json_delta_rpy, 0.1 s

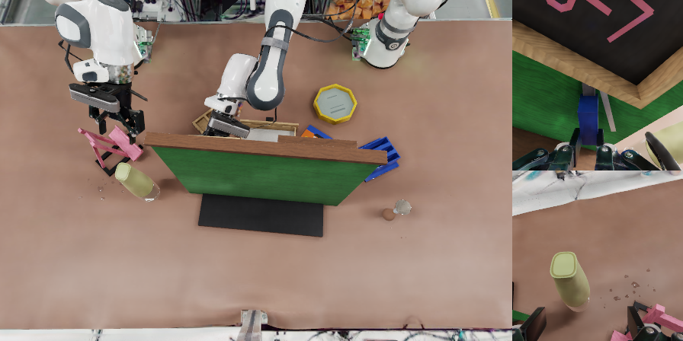R 495 -372 271, 55 -23 -81, -33 -94 5, 85. L 536 -144 152, 80 -37 -48, -6 -84 54, 17. Camera 870 30 1042, -34 -1 -94, 0 100 -2

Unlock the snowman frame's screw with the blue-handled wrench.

{"left": {"position": {"x": -0.1, "y": -2.0, "z": 1.6}, "rotation": {"roll": -1.2, "pitch": 0.0, "yaw": 0.0}, "grip": 0.00}}
